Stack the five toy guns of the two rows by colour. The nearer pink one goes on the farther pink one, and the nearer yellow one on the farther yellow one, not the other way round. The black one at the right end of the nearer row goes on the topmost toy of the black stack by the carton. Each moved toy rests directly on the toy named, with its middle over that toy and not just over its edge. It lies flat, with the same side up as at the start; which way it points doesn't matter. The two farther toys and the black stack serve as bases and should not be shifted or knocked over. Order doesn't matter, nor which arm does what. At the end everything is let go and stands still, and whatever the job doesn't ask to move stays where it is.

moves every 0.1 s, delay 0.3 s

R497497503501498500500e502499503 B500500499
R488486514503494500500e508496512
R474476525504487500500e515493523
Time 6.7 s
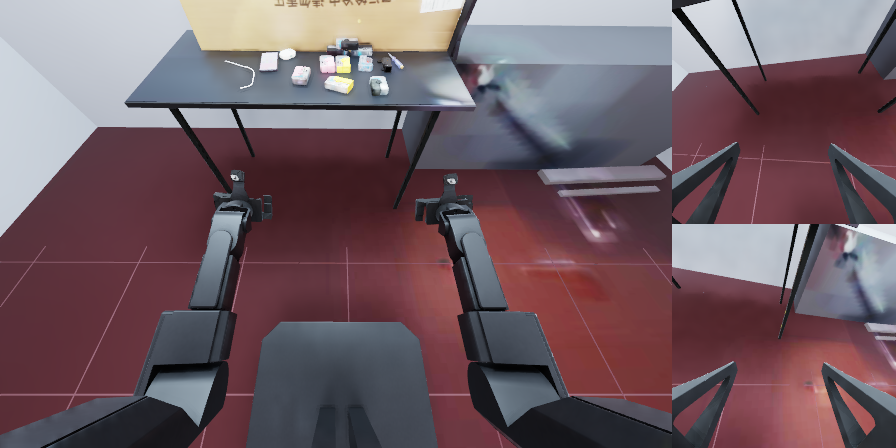C560 R577631350511554583599483498099e580605233 L435629351490554583599514504099e431605233

R461462535506480498500e523487536
R458447542509476497500e531480548
R451445537509472496500e535473552
R448450527508469494500e537466553
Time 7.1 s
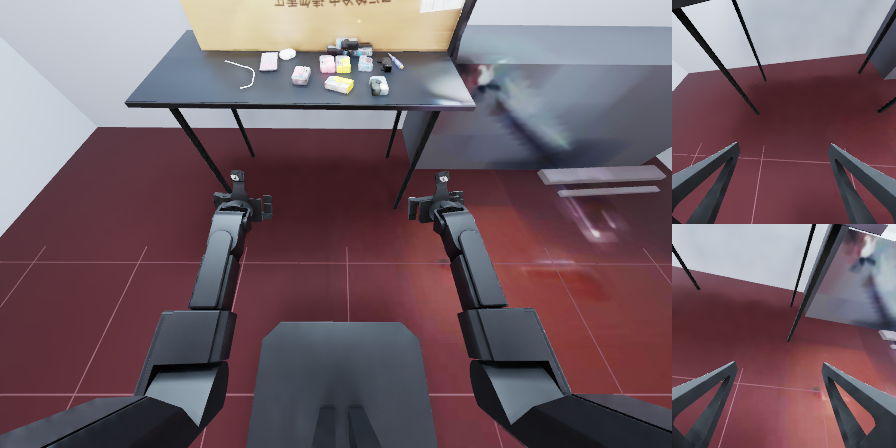C560 R568628354499553585598486510099e583603236 L435629351490554583599514504099e431605233

R449455516506467492500e539458553
R459461506503467489500e540450552
R471469496501468487500e540443548
R486477488498471487500e539438541
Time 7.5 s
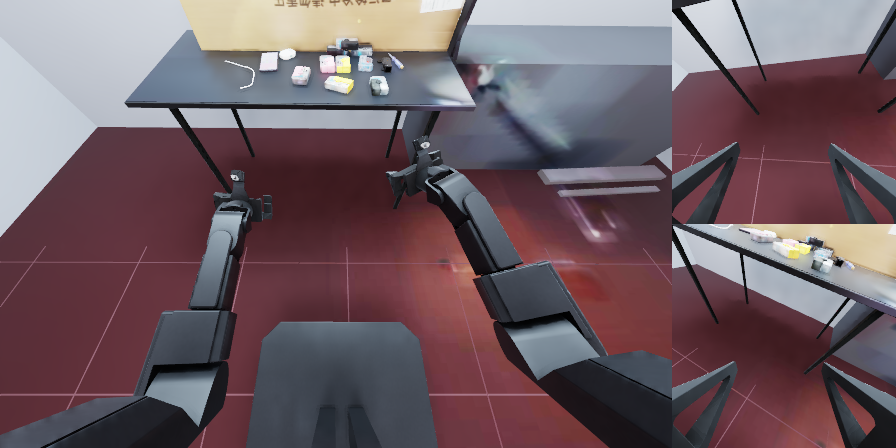C560 R544608365463544582586482549099e595593255 L435629351490554583599514504099e431605233

R501486481495473486500e537435533
R517492477494476486500e535433525
R531494476492481486500e533433516
R542495475490485487500e530435508
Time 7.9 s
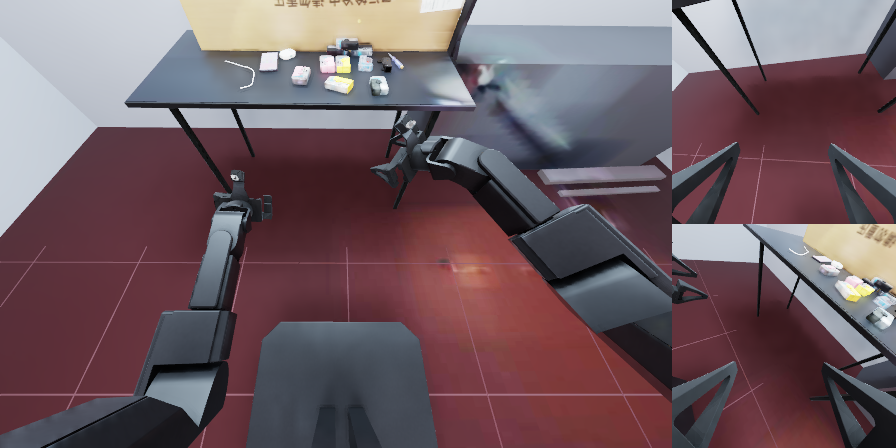C560 R530597359434551555551476583099e610572272 L435629351490554583599514504099e431605233

R546493475490488489500e526440501
R549492477490492491500e523446496
R548491478490495493500e520453491
R544490481492498494500e517461489
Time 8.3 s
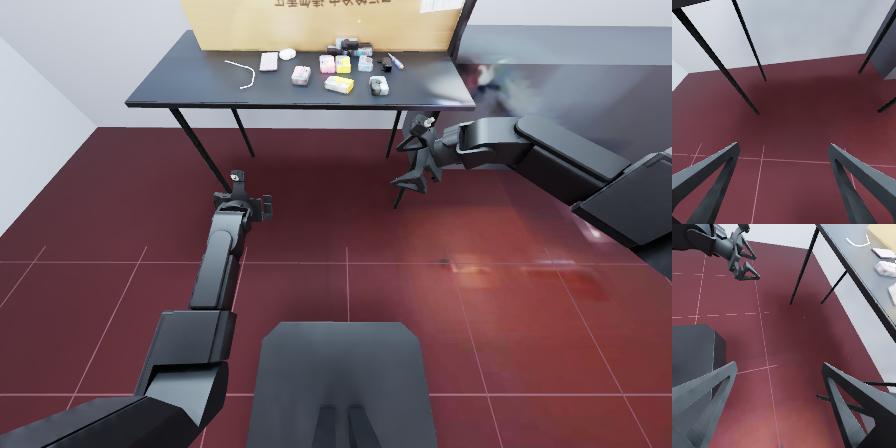C560 R538594346429566526520484597099e622548279 L435629351490554583599514504099e431605233

R538490485494499496500e514469489
R529491488495499498500e510477491
R519494495497501498500e506485494
R512497501e503492497
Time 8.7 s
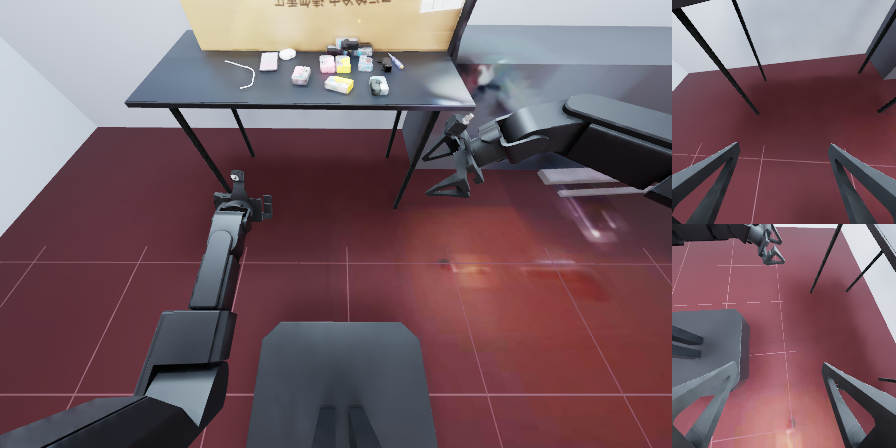C560 R552590336432572509510497599099e629532277 L435629351490554583599514504099e431605233

R508497502
R508497503
R507497503
R507497503
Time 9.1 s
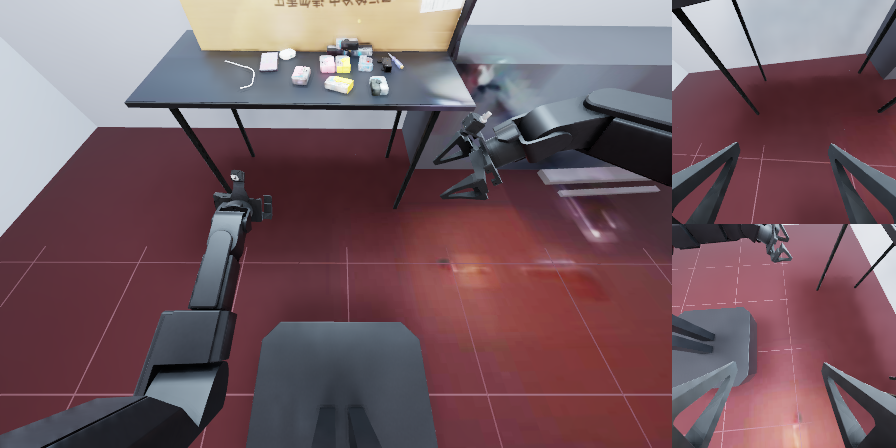C560 R557589333432573505509502600099e631527275 L435629351490554583599514504099e431605233

R508497503
R506498502
R504500501
hold
hold
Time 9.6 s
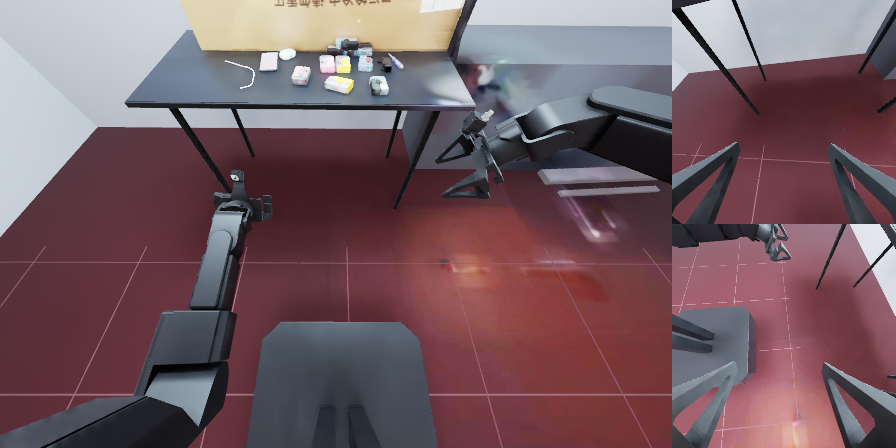C560 R558588333432573506510501600099e631527275 L435629351490554583599514504099e431605233

L502497503e499500503
L510488511502501498500e497498510
L522474522505503496500e495496521
L533457534508505495500e491493533
L539444539510507494500e487488542
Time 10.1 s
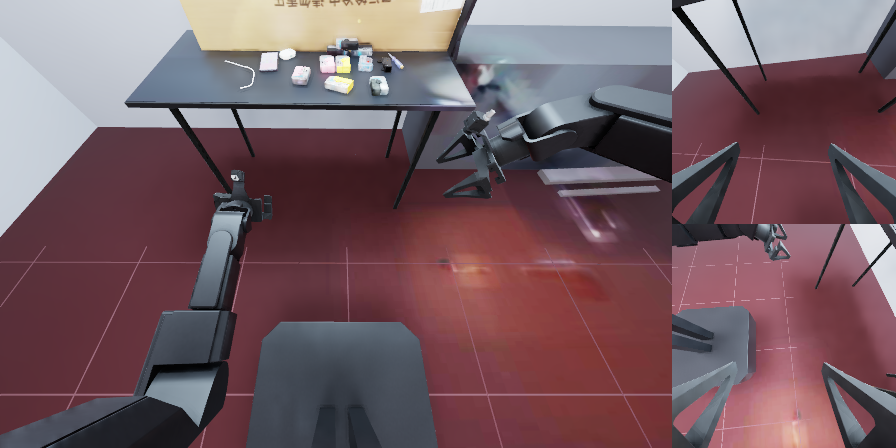C560 R558588333433574506510501599099e631526275 L436629351490555583599513504099e431605235

L547437538509509494500e485483548
L553435534508510493500e485478553
L559434529507512494500e484473556
L559439521504512495500e484467557
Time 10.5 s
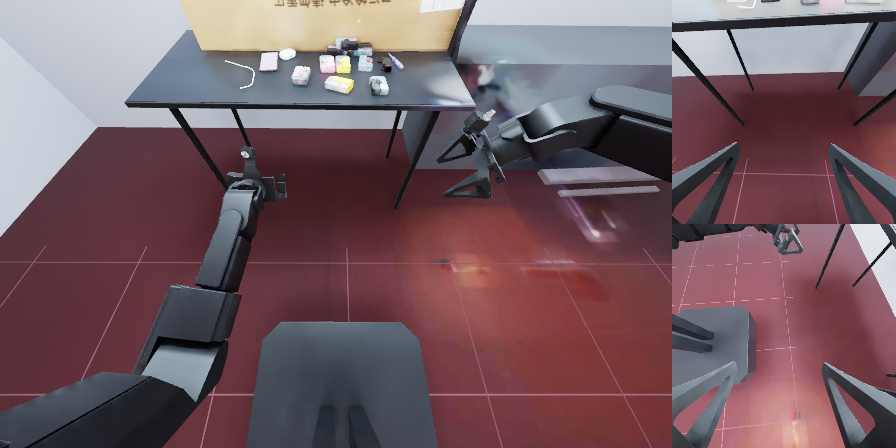C560 R558588333433574506510501599099e631526275 L450615362501549587600501498099e428602247

L558445512501513496500e484462556
L555454503498513499500e485457553
L548465496496512502500e486453550
L539476491494511504500e486450545
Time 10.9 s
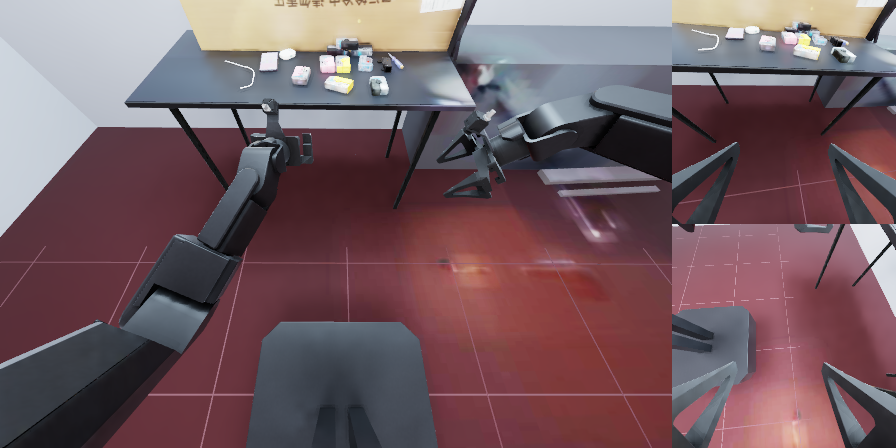C560 R558588333433574506510501599099e631526275 L474593372519544587598489484099e423591268

L527487486491509507500e487448539
L514495484489507509500e488448533
L504500483489505510500e489450528
L493504484490502511500e490453522
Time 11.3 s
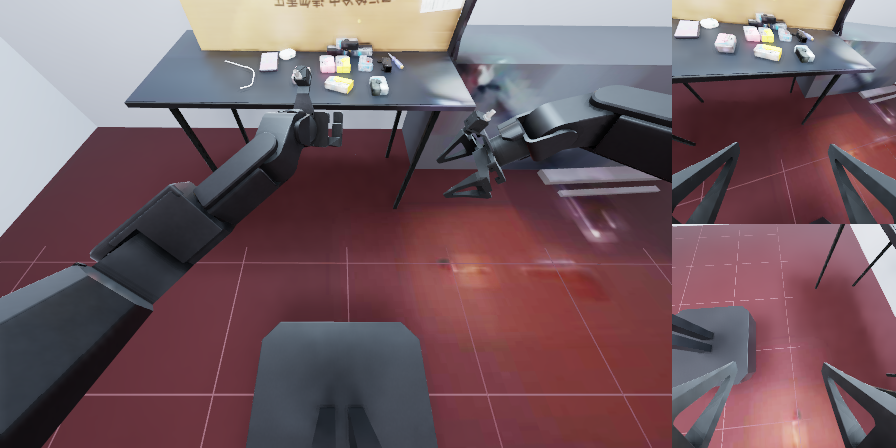C560 R558588333433574506510501599099e631526275 L493583369532554578595485471099e418573288

L487508485490500511500e491457517
L483508486491499511500e493463513
L482505489493499510500e494469509
L484503492495498507500e495477506
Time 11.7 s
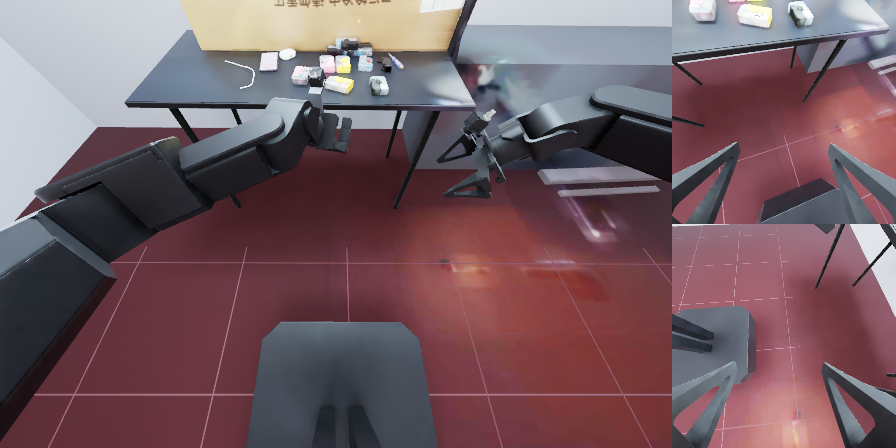C560 R558588333433574506510501599099e631526275 L494586362527572564595491469099e415554298

L489501496497499504500e496485503
L495499498e497493501
L496498500
L497497500
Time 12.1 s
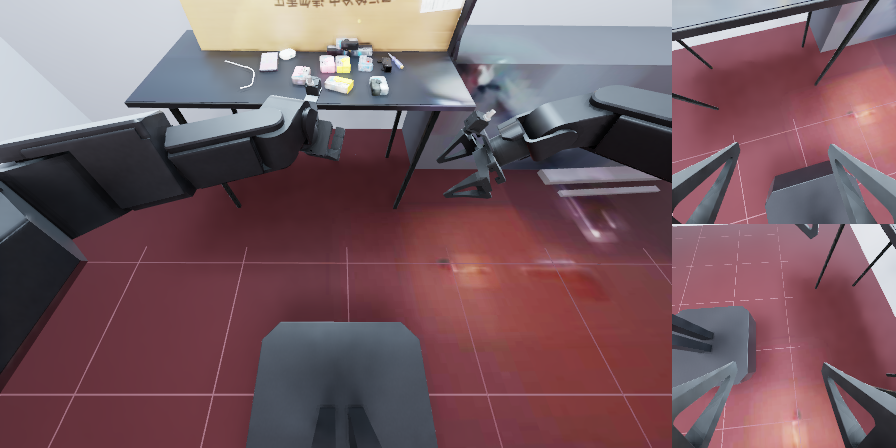C560 R558588333433574506510501599099e631526275 L488589358517581556596499472099e413544302

L497497501
L497498501
L497498501
L497498501
L499498500
hold
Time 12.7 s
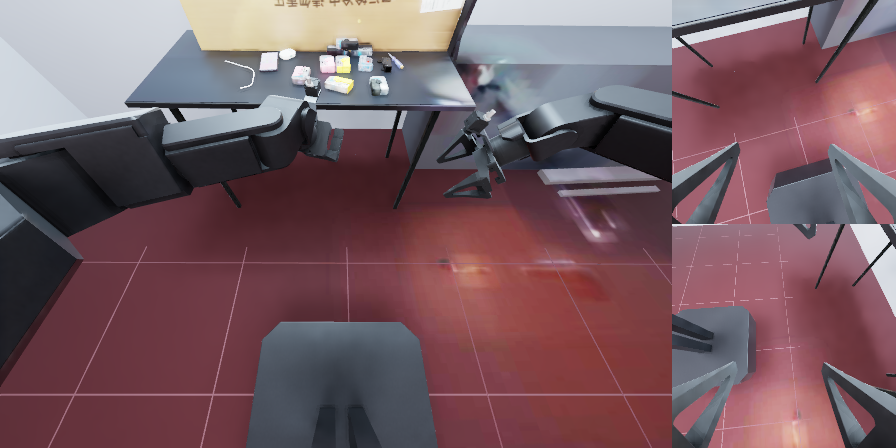C560 R558588333433574506510501599099e631526275 L487589357517581556596499472099e413543302

hold
hold
B505499500
B510499502
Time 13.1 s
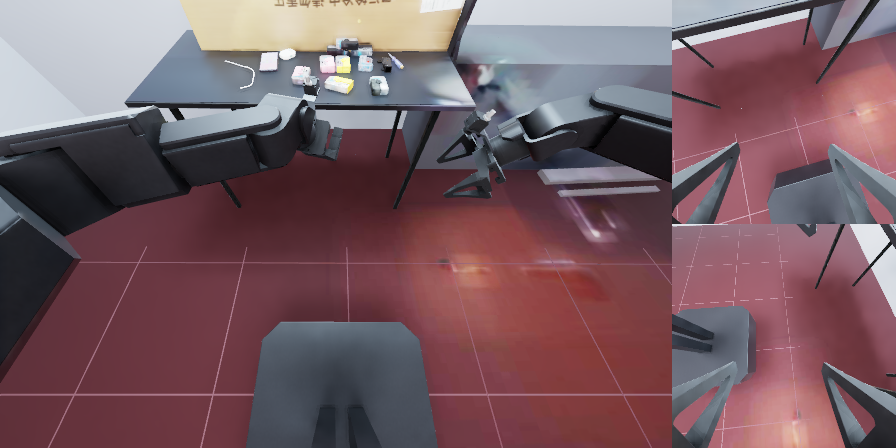C560 R558588333433574506510501599099e631526275 L487588357517581556596499472099e413542302

B515498502
B519498503
B520497503
B520497503
B520497503
B520497503
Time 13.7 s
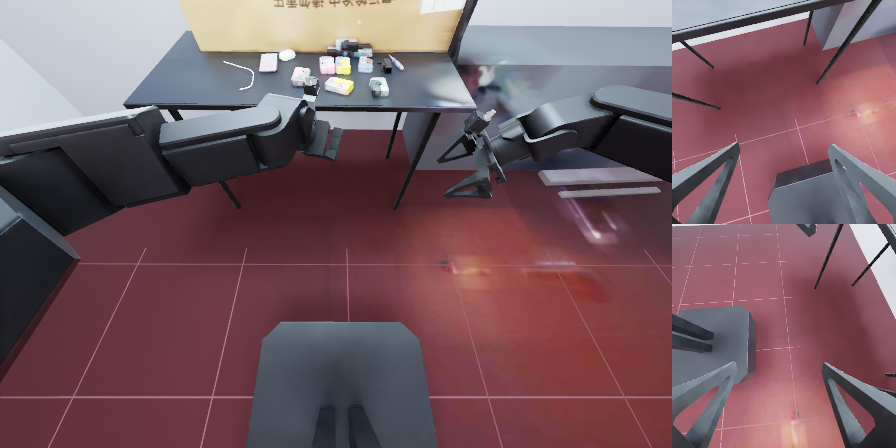C560 R563592328433574507511501599099e635530269 L491592352517581556596500472099e416546297

B520497503
B520497503
B520496504
B520496504
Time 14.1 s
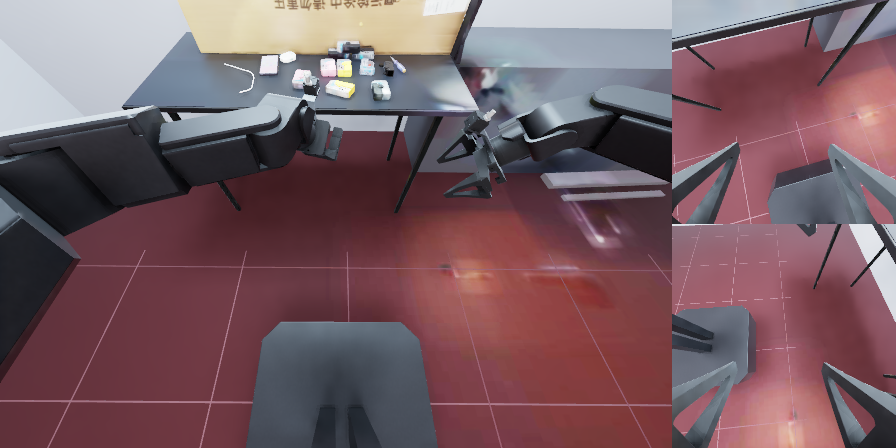C560 R560590335433574506510501600099e633528277 L488590358516581556596500473099e414543303

B521496503
B521497503
B521497503
B520497504
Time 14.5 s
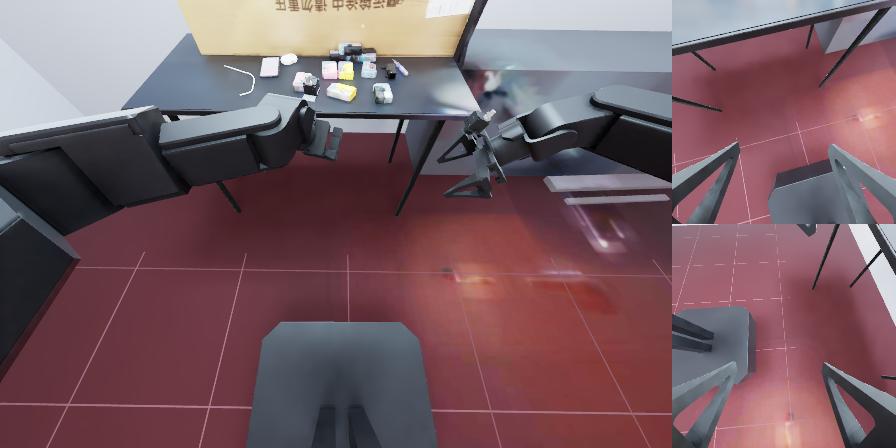C560 R555588335433574506510501600099e628526277 L483588358516581556596500473099e409542303

B520497504
B520497504
B520497503
B520497503
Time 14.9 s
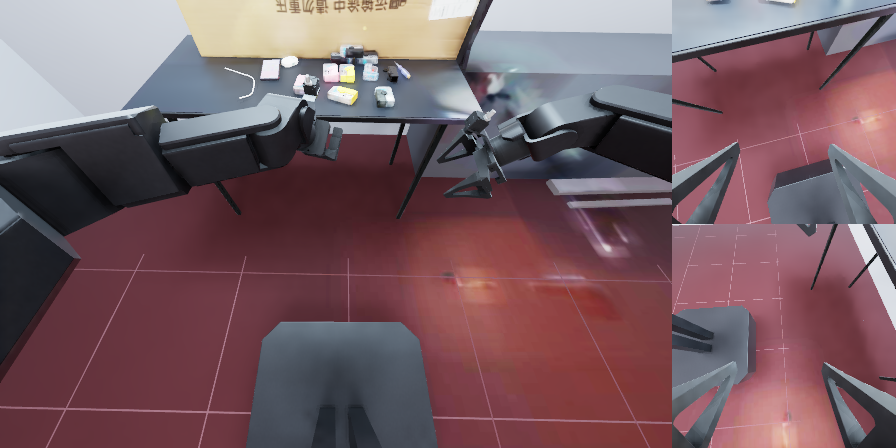C560 R558591331433574506510501599099e631529273 L487591355516581556596500473099e412544300

B520496503
B520496504
B520496504
B520497503
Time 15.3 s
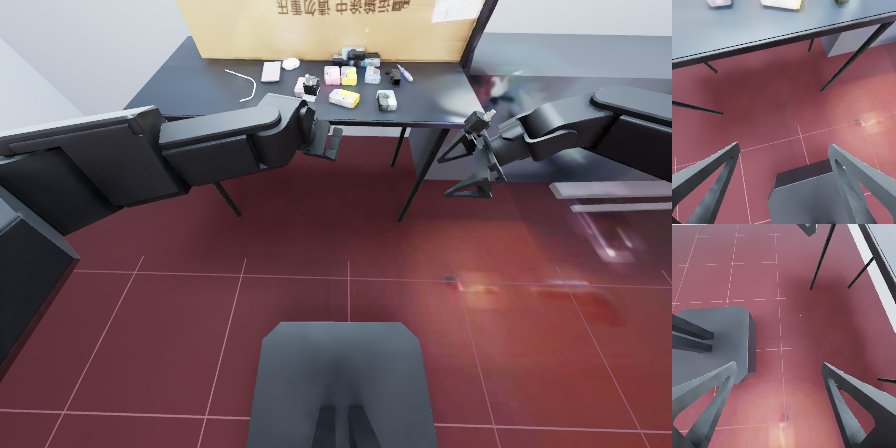C560 R557587331433574506510501600099e631525273 L486588355516581556596500473099e412541299

B520497503
B520497503
B521497503
B521497504
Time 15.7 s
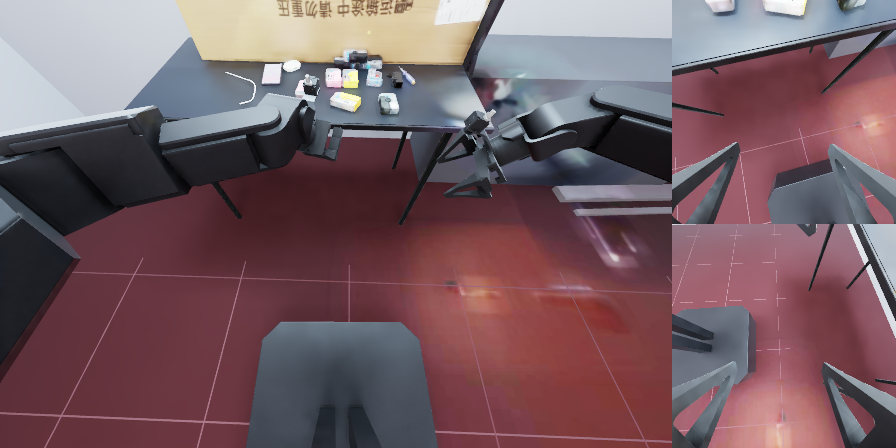C560 R558589333433574506510501600099e631527274 L487589356516581556596500473099e412543301

B521497504
B520497504
B520496503
B520496503
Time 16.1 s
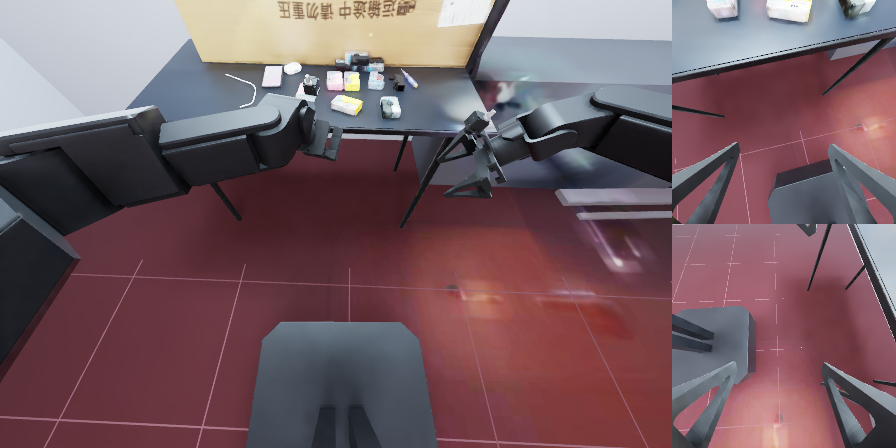C560 R560591331433574507511501599099e633529273 L489591356517581556596500472099e414545301

B520496503
B520497503
B520497503
B520497503
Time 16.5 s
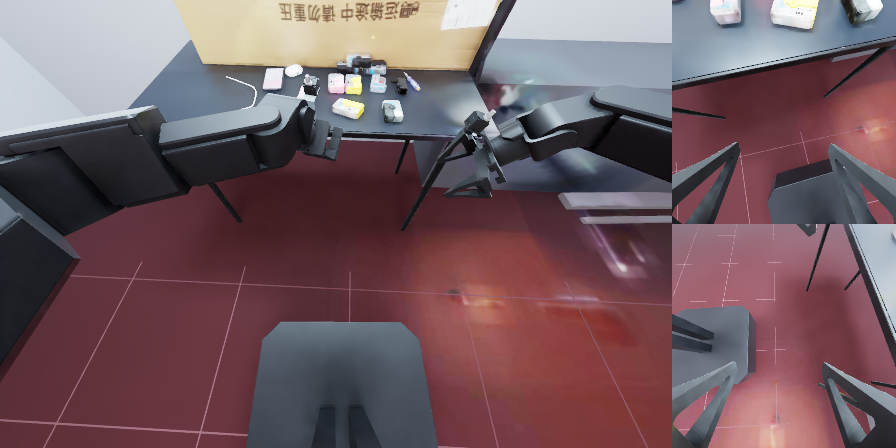C560 R558588336433574506511501599099e631526277 L487588360517581556596500472099e412542305

B520497504
B520497504
B520496503
B520496503
